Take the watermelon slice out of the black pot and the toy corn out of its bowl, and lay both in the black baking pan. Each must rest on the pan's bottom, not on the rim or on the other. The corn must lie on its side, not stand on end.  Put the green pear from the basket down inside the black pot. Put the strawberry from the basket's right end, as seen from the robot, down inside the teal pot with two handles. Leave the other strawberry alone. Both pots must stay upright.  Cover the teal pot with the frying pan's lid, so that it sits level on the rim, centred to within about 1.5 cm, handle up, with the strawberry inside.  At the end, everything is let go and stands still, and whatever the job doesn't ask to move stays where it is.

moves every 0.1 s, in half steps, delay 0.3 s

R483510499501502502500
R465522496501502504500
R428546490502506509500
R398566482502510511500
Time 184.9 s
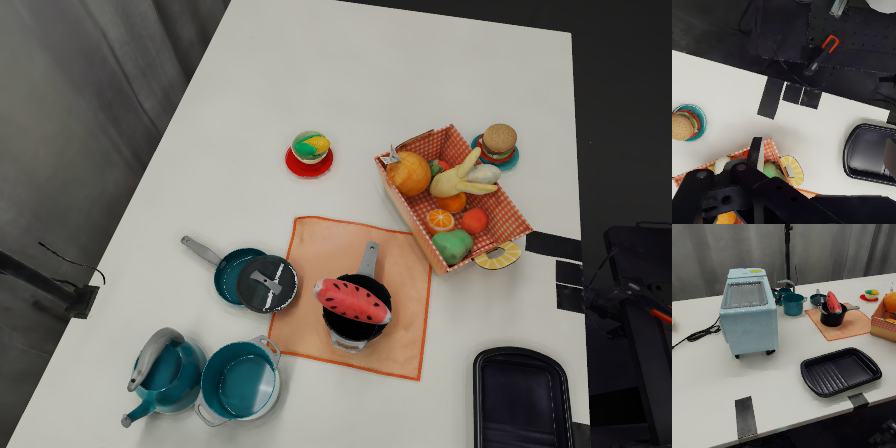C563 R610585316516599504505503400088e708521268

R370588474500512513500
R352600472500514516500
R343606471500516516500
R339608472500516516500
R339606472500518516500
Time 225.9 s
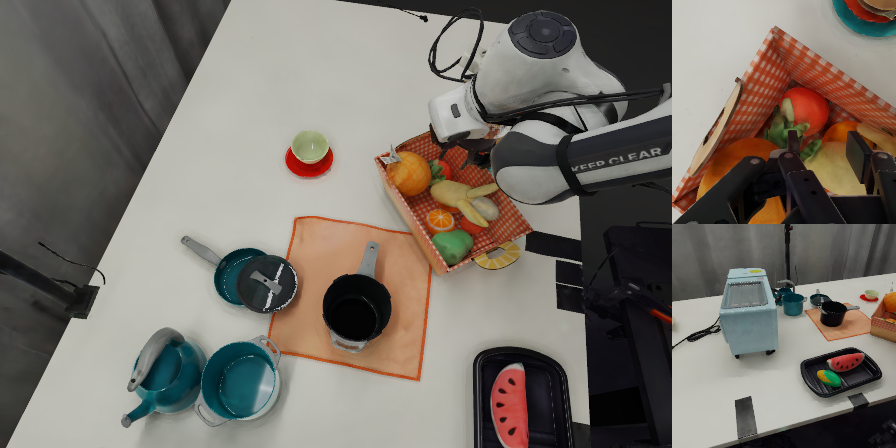C563 R556670369498597523586513450040e621537287

R477552525
R475550526
R474550528
R474552528
R474552528
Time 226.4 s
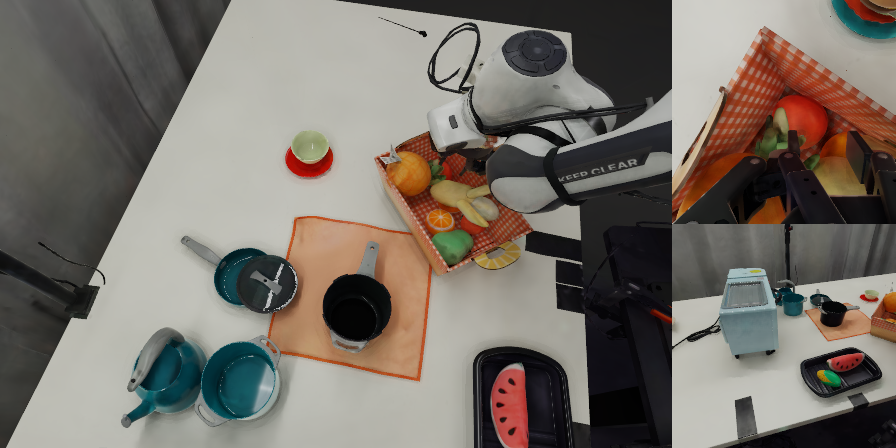C563 R557676370499597523586513450040e618541289

R477552525
R480552523
R480542520
R480530517
R479522515
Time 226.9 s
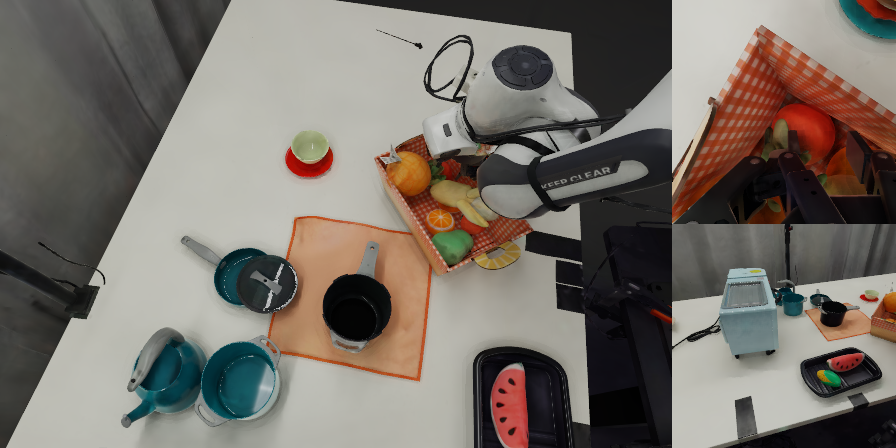C563 R557683372499597524585513449040e615545292

R482516516
R482516516
R482516516
R485516513
R488512510
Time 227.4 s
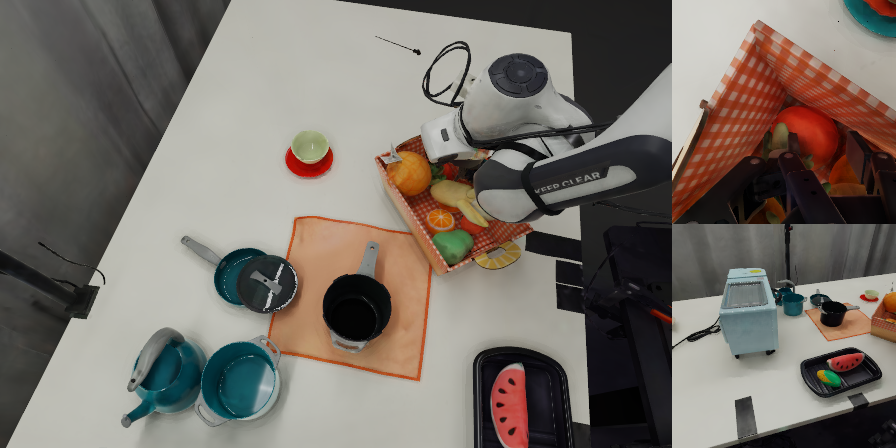C563 R556686372499597524585513449040e614547293

R491506505
R496502501
R497498497
R500496497
R502496496
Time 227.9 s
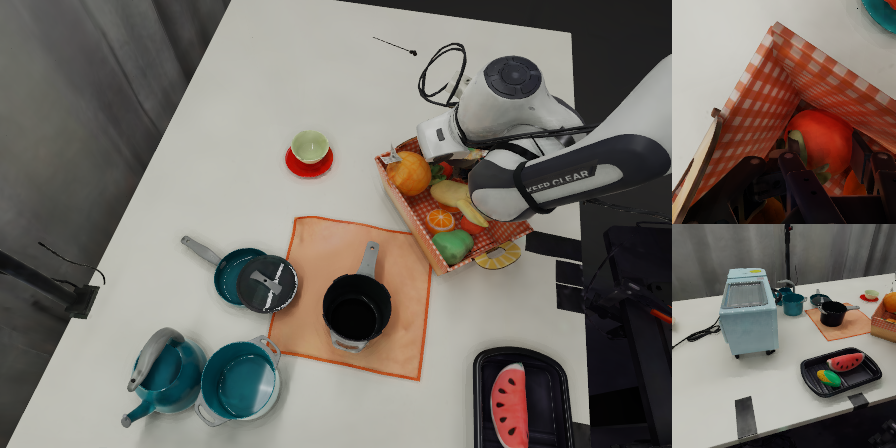C563 R554688374497597524585515450040e613549295

R503496497
R503496497
R503496497
R503496497
R503496497
R503496497
R503496497
R503496497
R503496497
R503496497
R503498497
R505498496
R505500496500500500460
R503500497500500500460
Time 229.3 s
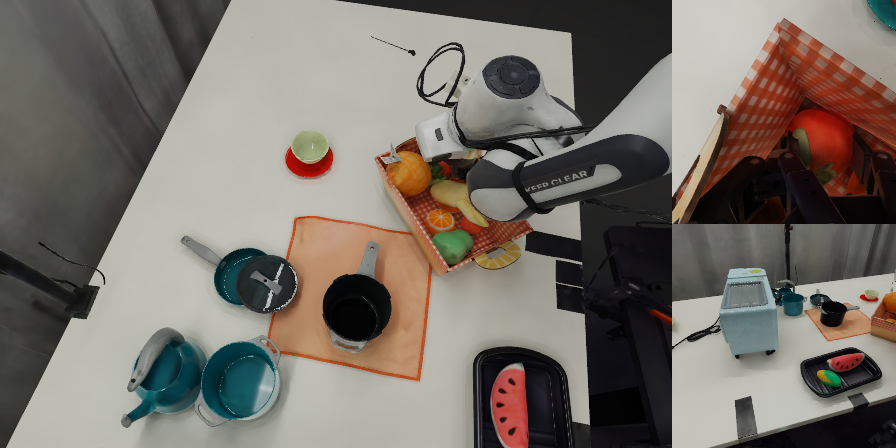C563 R554688374497597525585515450040e613549295

R502500499500500500463
R500500500500500500467
R498500501500500500467
R497500500500500500467
hold
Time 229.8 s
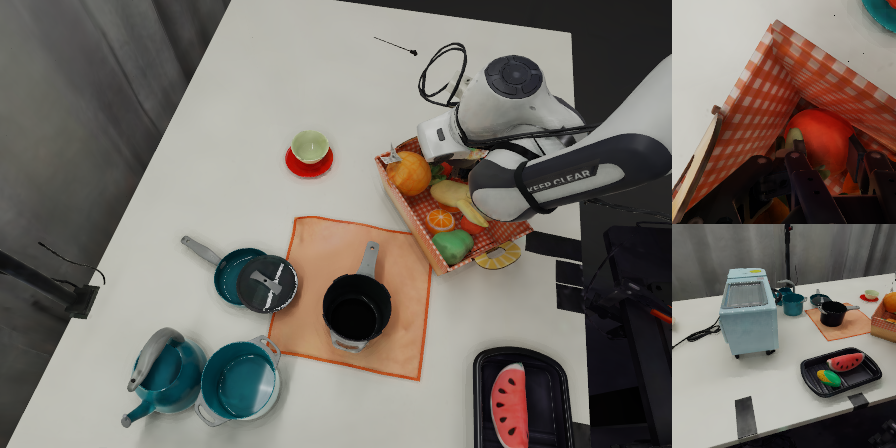C563 R554688374497597524585515450033e614548294

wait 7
R502476493
R507450484
R509424477
R516404470
R520396467
R523392465
R523390465
R520386465500504494490
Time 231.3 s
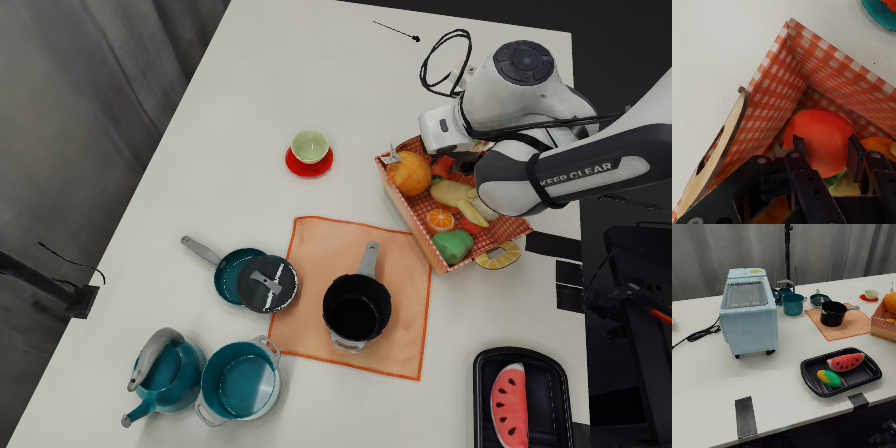C563 R553678372495597525585517451033e617543291

R486396441497510500490
R454406416495518504490
R418444392493526511490
R393476381490534513490
R379504380489538515490
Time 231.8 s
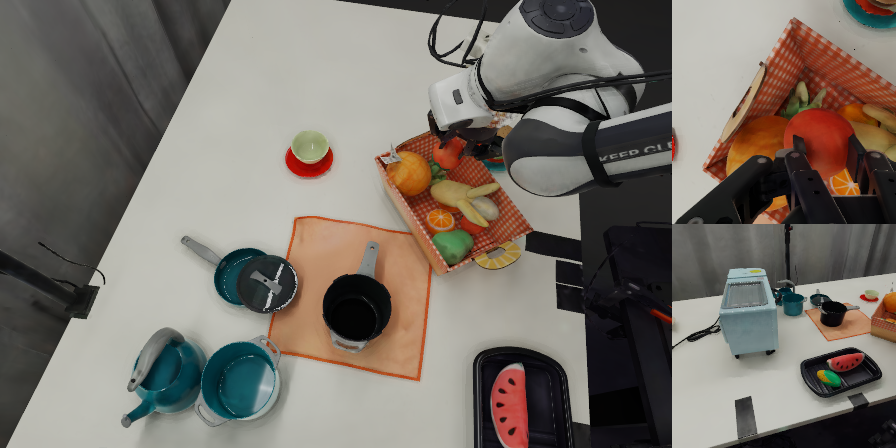C563 R550658365494597523585517450033e626532285

R370518382487540516490
R364526387487540516490
R361530390486542515490
R358532393486542515490
R355532392485542513490
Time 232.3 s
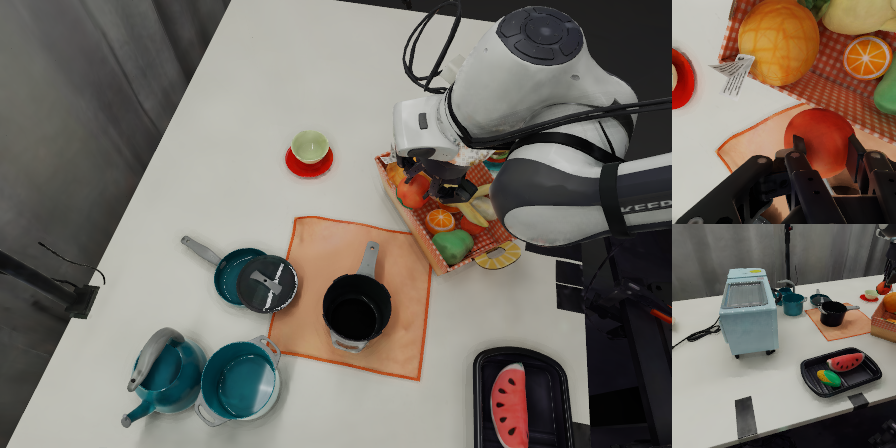C563 R530652339486598516572521434033e627531278

R354532391485542513490
R352534389483540514490
R351534388482540513490
R350536386482540513490
R348536388481540511490
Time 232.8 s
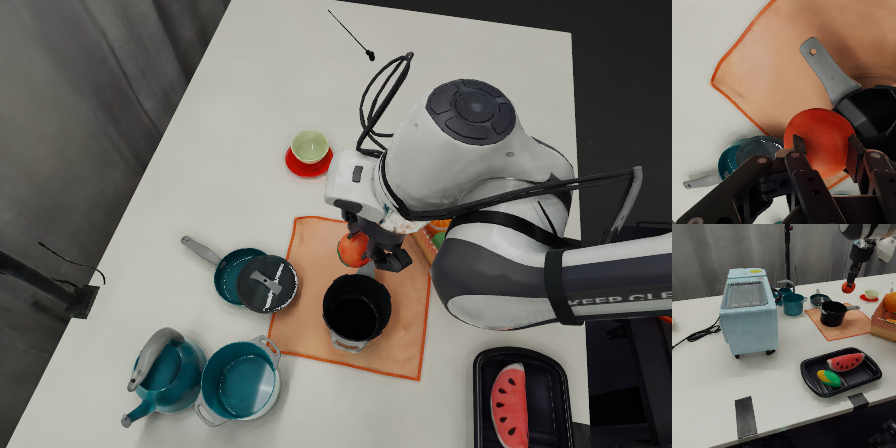C563 R505654315478597510552520417033e617539272

R347538386481540511490
R347540386478540511490
R348542388478538511490
R367540406481534508490
R385538424485528507490
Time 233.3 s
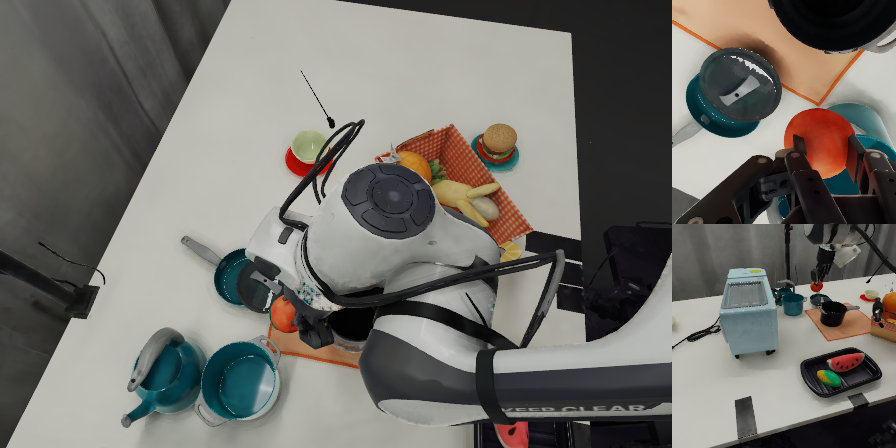C563 R481656290469595503530512405033e607552266

R415536449490522503490
R436532468494516502490
R459528485496512501490
R473524499499508498490
R485520507499506498490
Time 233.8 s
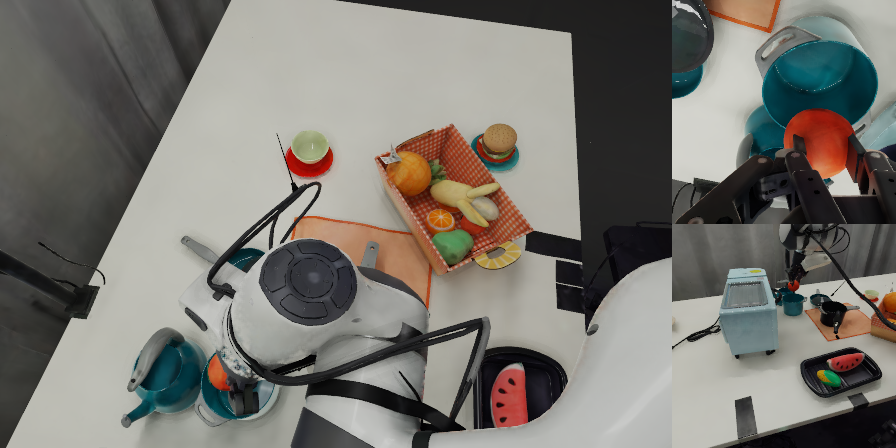C563 R461659273463593498514503401033e599568263

R492520512500506497490
R495520512500506497490
R496520511500504497490
R497518508
R497512505
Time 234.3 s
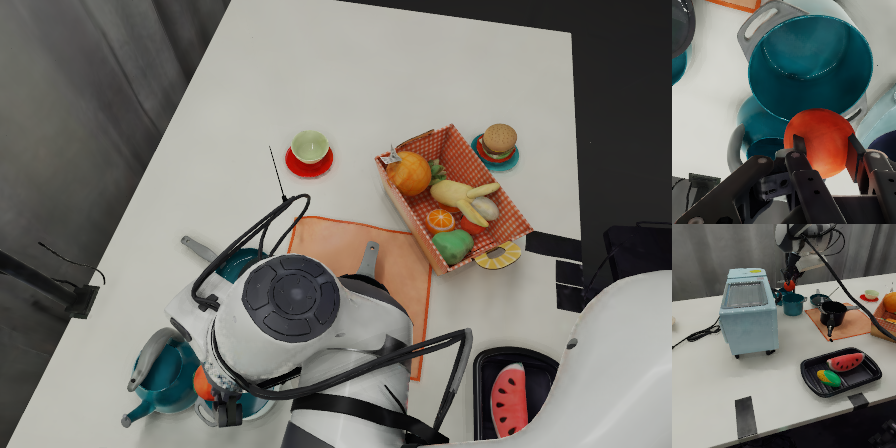C563 R457660271462592497512502401032e597574263

R497506503
hold
hold
R501496502
R503498503
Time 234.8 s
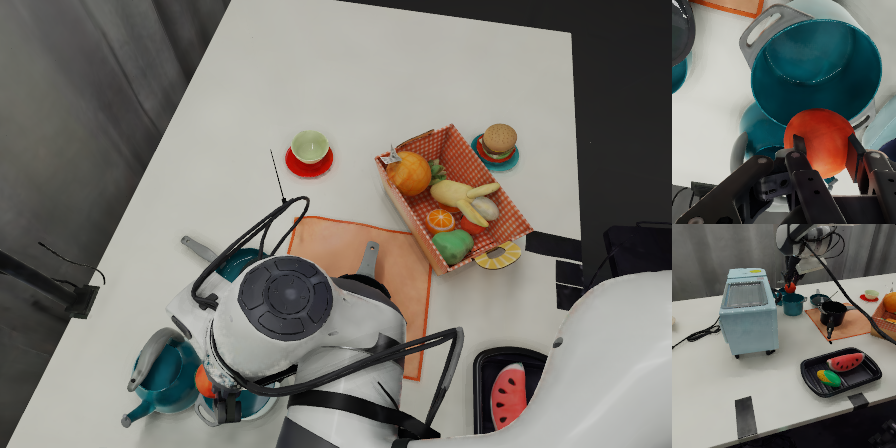C563 R457663272463593497510501401032e596577264

R504500502
R504500502
R504500502
R504500502
R504500502
R504500502
R504500502
R504500502
R504500499
hold
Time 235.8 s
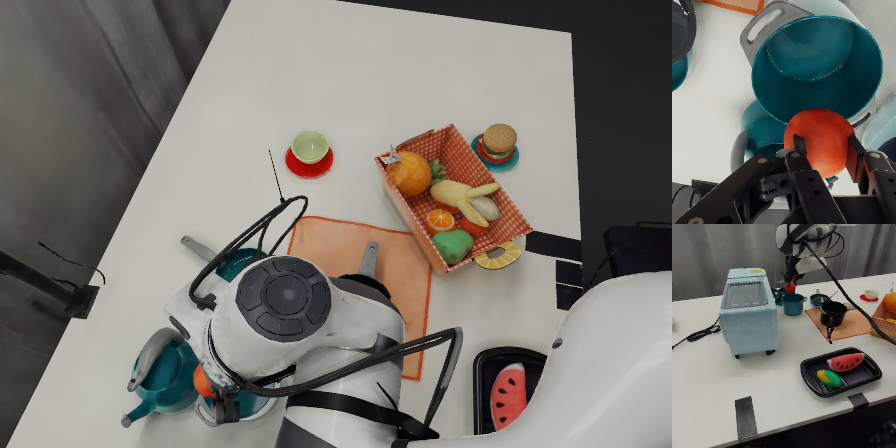C563 R456662272463593498510502401032e596577264

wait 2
R502496499
R502496499
R499520498
R499544498
R499566498
R494580500
R487578500
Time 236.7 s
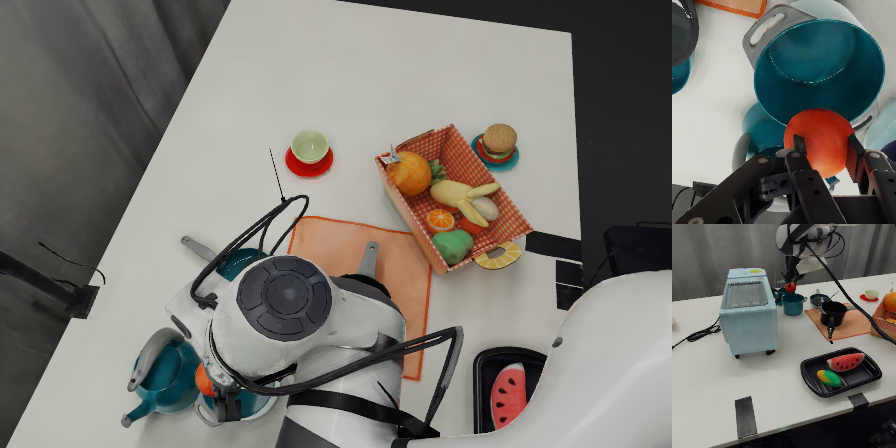C563 R457663272463593498510502401032e596578264

R483570502
R477558504
R471550503
R473546502500500506490
R476548502498500507490
